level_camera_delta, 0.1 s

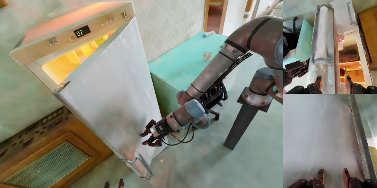R -143 608 298, -86 50 -11, 13 0 -99, 40. L -226 498 92, -6 51 86, -100 0 -7, 48. Camera 808, -18 68 71, 97 25 0

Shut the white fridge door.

R475499502500507500499 L500500500500500500501
